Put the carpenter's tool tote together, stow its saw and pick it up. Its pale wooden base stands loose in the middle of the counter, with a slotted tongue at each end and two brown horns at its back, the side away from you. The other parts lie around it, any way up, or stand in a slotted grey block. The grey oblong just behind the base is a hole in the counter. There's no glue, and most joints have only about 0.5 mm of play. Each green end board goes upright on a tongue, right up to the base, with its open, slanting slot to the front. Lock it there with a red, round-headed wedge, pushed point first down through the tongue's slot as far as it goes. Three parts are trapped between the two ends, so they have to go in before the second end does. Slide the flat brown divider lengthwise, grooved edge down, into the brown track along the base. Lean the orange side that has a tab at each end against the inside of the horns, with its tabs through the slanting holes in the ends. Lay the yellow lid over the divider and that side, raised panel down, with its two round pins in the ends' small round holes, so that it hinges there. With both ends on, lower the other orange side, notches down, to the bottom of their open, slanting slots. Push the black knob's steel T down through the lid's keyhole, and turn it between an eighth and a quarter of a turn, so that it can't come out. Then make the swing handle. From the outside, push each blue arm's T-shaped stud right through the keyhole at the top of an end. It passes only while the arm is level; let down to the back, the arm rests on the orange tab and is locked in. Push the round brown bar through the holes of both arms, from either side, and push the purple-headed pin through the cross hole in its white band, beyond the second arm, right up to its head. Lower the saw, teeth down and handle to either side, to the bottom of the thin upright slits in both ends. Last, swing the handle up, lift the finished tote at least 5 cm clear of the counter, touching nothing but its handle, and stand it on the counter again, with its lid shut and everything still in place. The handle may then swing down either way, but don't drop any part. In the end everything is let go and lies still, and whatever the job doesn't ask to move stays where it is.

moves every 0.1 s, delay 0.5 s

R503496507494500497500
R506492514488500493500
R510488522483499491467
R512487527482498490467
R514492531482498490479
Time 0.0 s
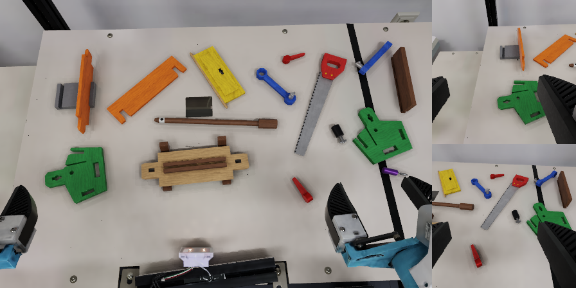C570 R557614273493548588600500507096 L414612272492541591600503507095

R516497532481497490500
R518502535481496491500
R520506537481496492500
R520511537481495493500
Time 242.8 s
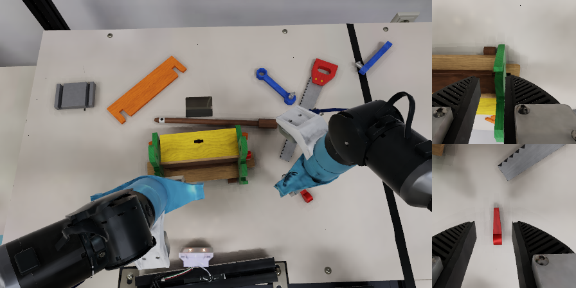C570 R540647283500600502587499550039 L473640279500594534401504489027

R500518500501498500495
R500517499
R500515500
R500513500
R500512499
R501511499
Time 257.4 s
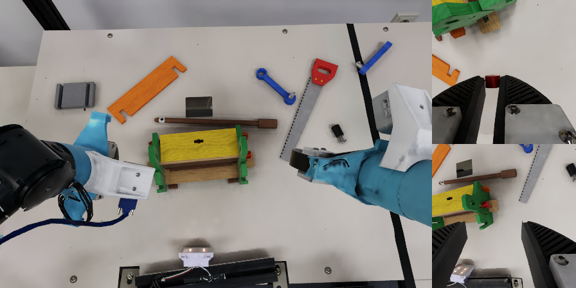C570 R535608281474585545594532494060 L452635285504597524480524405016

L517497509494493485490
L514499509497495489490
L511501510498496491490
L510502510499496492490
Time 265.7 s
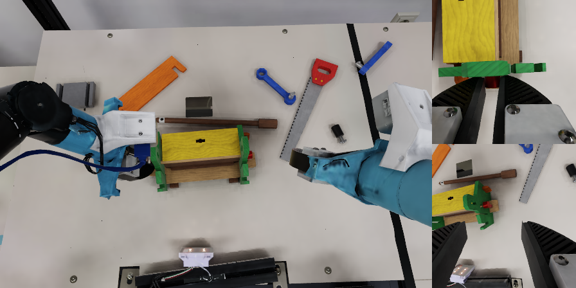C570 R535608281474585545594532494060 L468642291544590503509499400016

L500503499
L499503501
L499503501
L499503501
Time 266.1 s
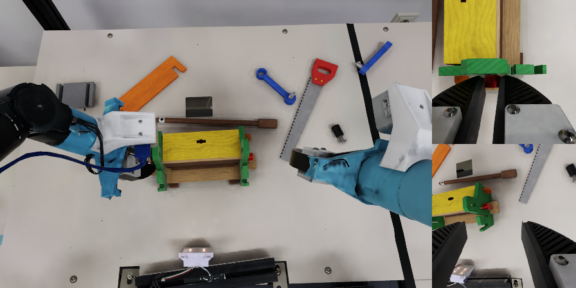C570 R535608281474585545594532494060 L469642291545589504509499400016

L499501501
L499498501
L499498501501500494490
L498499501501501489490
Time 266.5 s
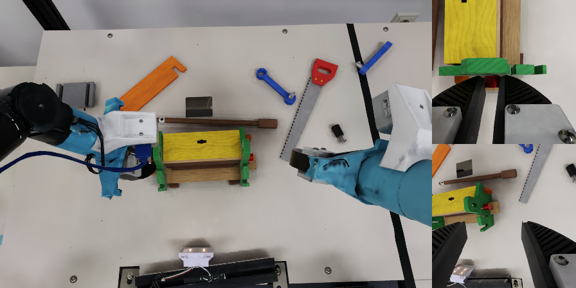C570 R535608281474585545594532494060 L469642291545589504509499400016

L499499500501502484490
L499498500501502482490
L501498500501501487490
L502498499500501493490
L502498498500500497490
L502498497
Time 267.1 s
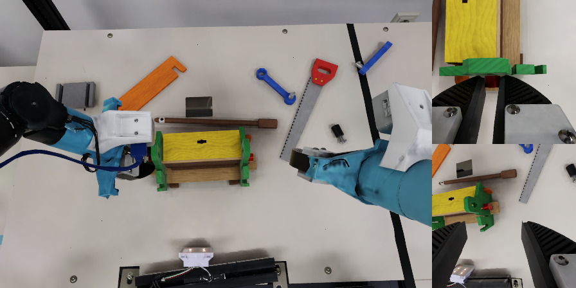C570 R535608281474585545594532494060 L468642291550586503508499400016

L502498497
L502498497
L501498498
L500499498
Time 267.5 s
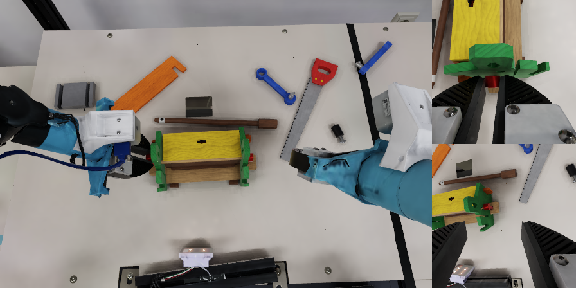C570 R535608281474585545594532494060 L468642292560580504507499400016

L500498499
L500498500
L501498500
L500498500
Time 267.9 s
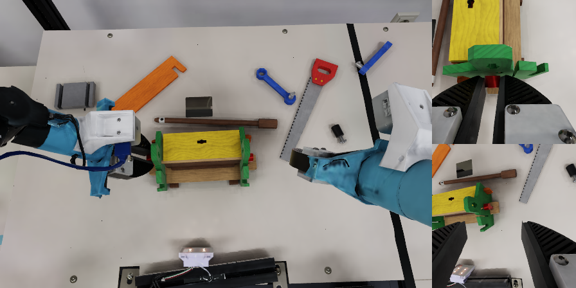C570 R535608281474585545594532494060 L468642291560580504508499400016

hold
hold
hold
hold
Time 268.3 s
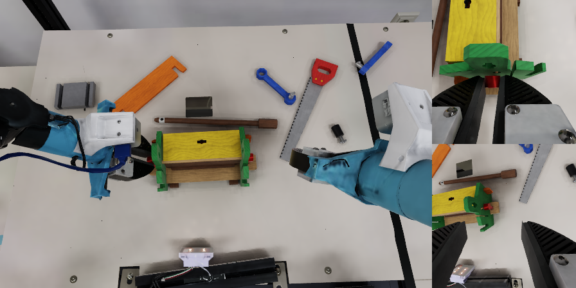C570 R535608281474585545594532494060 L468642291561579503507498400016

L500502501
L501505501500500499490
L501507501
L501509501
L500511502
L501513503
L501514503499499502490
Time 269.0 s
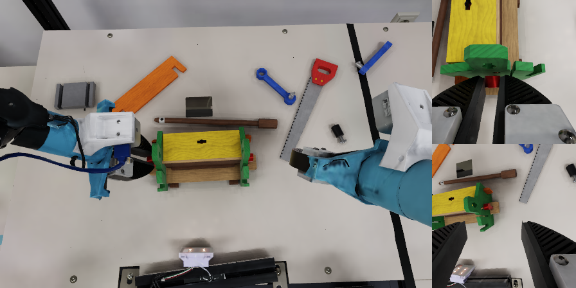C570 R535608281474585545594532494060 L468642291561579503507499400016

L501515502
L501515501
L501515501500500503490
L500512501
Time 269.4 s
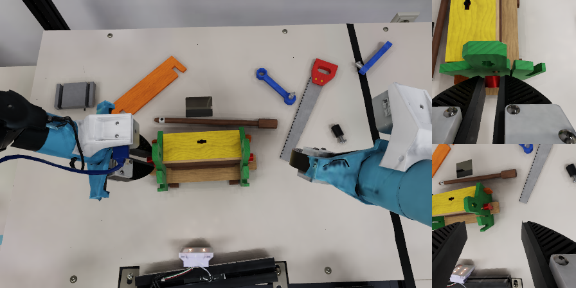C570 R535608281474585545594532494060 L468643291562578504507499400016

L500512501
L501511500
L501511500
L501511500
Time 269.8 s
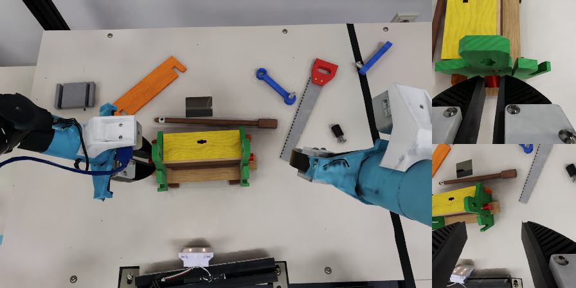C570 R535608281474585545594532494060 L468645291562579504508499400016

L501511500
L501511500
L501511500
L501514500
L502517500
L502518500
L502521500499500503490
L502524500499500504490
L501524500499500504490
L500524499498500504490
L499524498498500504490
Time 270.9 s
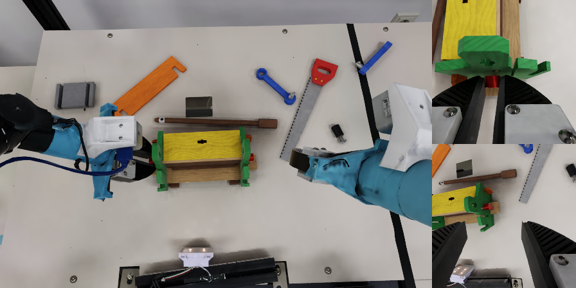C570 R535608281474585545594532494060 L469645291562579504507500400016

L498524498497500504490
L498524498497500505490
L498524498497499505490
L498524498497499505490
